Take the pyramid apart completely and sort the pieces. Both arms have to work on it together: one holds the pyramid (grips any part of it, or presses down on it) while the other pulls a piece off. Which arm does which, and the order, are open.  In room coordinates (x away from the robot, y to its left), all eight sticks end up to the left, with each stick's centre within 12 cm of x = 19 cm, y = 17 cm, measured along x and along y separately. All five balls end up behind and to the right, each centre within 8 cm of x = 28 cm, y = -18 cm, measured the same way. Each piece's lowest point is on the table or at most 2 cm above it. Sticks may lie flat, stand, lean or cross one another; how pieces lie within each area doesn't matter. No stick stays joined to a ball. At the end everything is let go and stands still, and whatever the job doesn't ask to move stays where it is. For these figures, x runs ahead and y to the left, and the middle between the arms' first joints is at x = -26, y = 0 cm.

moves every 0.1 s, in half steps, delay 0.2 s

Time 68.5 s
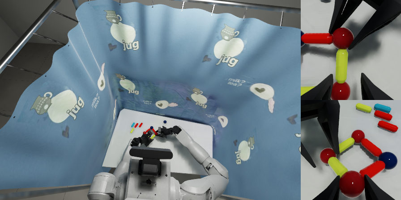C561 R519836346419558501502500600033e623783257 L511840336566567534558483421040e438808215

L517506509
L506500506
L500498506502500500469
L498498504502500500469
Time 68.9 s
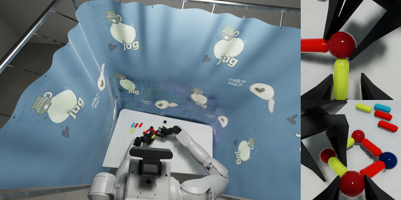C561 R519836346419558501502500600033e623783257 L516843339566567534558485420040e443809218

L500498502500500500482
L502498500500500500492
L502500500500500500492
L502500500500500500492
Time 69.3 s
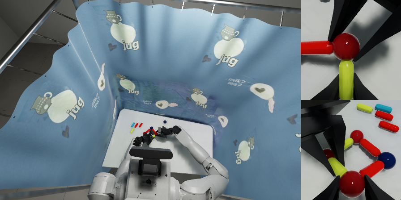C561 R519836346419558501501501600033e623783257 L515843340565567535558486420018e443809218

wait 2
R502500504 L498500498
R504500506 L496500496
R511498509 L491500493
R515498513 L485502487
R515498513 L485502489
R515498515 L487502491e509496483
R515500515 L491504491506500506490e512496477
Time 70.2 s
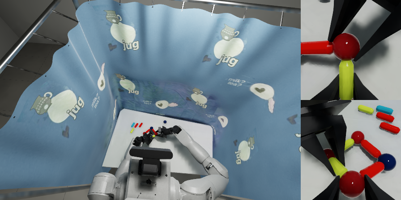C561 R519836346418557499500501600033e623783258 L514843339565567535558486420018e442809218

R513500513 L493506490513500511490
R508498505 L499506490521502515490
R504500502 L503504488525502520490
L499504490519502517490
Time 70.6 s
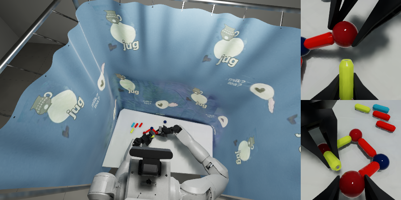C561 R520836348418558500501501600033e623783258 L513843339563567540558494419018e443808215

L497508492509500507490
L500518500e516498493
L504528506
R502502500 L504530506
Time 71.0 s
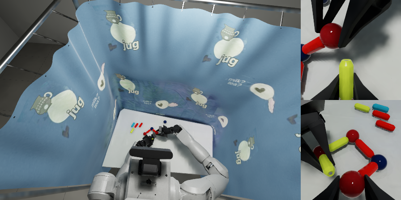C561 R520836348418558500501501600033e623783258 L514843337558567546556508418018e442807212

L506524504
R502514498501498510500 L504520502
R504526496501498518500 L508518499
R508548493498500528500 L504508496
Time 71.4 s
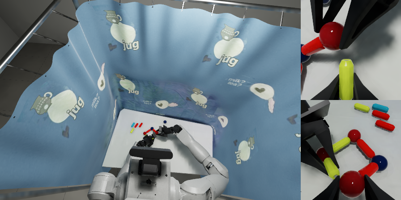C561 R521836348418557501501500600033e623783258 L516845339558566548557509419018e444808212

R503564484496500534500 L500496496
R499558482496500526500 L494470494
R495540482495500516500 L492446497
R491514491499500508514 L473436512500496500490
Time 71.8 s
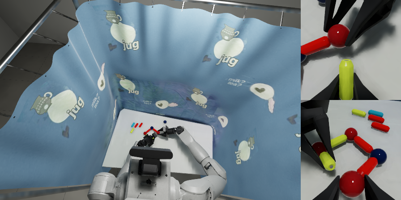C561 R524843350409542501501498600033e620786256 L516846340557567547557508418018e444808213

R492504497500500502513 L454444523500492502490
R496500498498500502509 L458468523500492502490e512500501
L454478527500490502490e518500501
R496502498 L450480530498488498490
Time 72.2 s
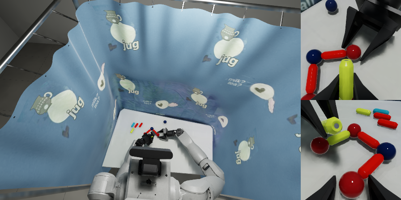C561 R523846347407537500500500600044e617788254 L512835341556568547559507420018e443808214

R496502496 L444478532496488498490
R496502496 L456482527498492500490
R504496498 L450486534500490500490e513504511
R512492499 L444490534498488500490e519502511
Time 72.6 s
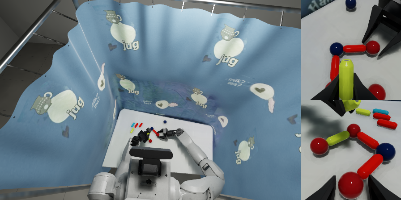C561 R523846347407536500500500600045e617789255 L502832346553569550565505424018e445808215

R518490499 L433492539498484500490
R516490501 L458494527500490500490
R520492499500504498500 L458502527500492498490
R520492497500508498500 L446510532498490498490
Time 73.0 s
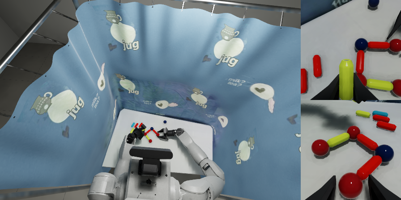C561 R524845347407536500500500600045e618788254 L491830353548569554571505430018e446809218

R520492495500510500500 L431516539496486500490e514504523
R518498493 L450510532498490502490e517504519
R509502491498508498500 L460512529498490498490
R504502494500514498500 L460520529498490496490
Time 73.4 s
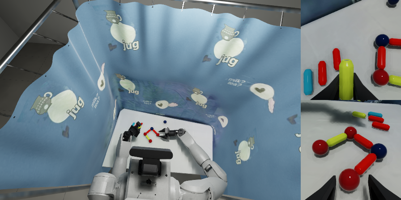C561 R527843347407536504504499600045e621787252 L479831359544570556576504435018e446810222

R501502490500516500500 L438528536498486498490
R503508488498512500500 L450520528500490502490
R503508486496514498500 L458520527498492500490
R501502492498520498500 L452524529498490498490
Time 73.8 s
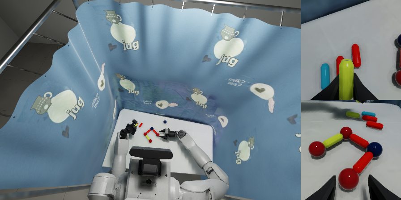C561 R527842347408536513513499599045e622786248 L470835365541570558580502440018e449810226

R501502488500522500500 L437526539498488498490
R503508484498514500500 L450522528498490500490
R501508482496520498500 L465520522500492500490
R501504490498526498500 L469520520500494498490
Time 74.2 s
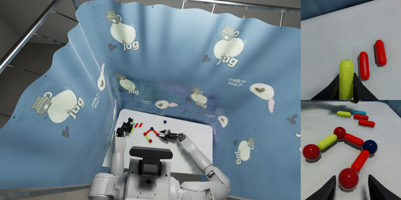C561 R527842347410537525526498596045e623786242 L460840371538571560584501446018e448811230

R499502484498524500500 L463518523500492500490
R498508478496528500500 L473514516498494500490
R501508480498538498500 L488506507
R496508472496540500500 L496502502
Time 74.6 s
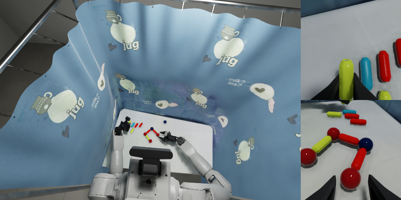C561 R527842346417537540543499590045e624786234 L454843374535571561586500450018e448811233

R492510470496538500500
R492510472496538500500 L498504498
R490506477496538502500 L496502498
R490504477496538502500
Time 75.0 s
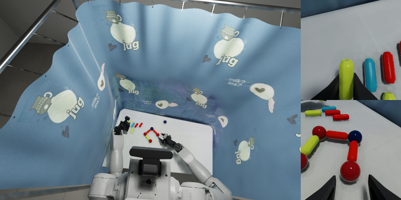C561 R529844344432539562567498574045e621788223 L454843375535571561587500450018e448811234

R490506479496540500500
R488506477496538502500
R488504479498536502500
R491504483498528502500
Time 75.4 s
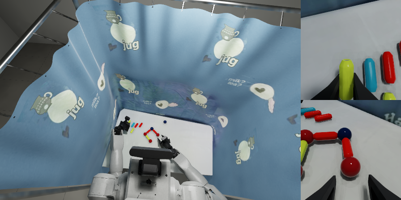C561 R529844341453540579585499552045e614791213 L454843375535571561587500450018e448811234

R493504486498522500500
R496500494498512500500
R500500498
hold
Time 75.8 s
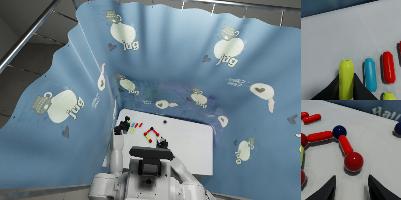C561 R527845339468541586594500535045e605795206 L454843375535571561587500450018e448811234

hold
hold
hold
R497500508 L500506500
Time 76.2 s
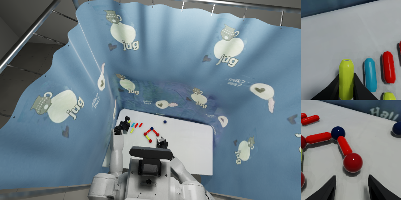C561 R527845339469541586594500534045e604796206 L454843375535571561587500450018e448811234

R494498523 L502514500
R489506541 L500526500
R484510555 L500534500
R485508547 L500526500
R490504533 L498518500
R493502515 L498506500500498500514
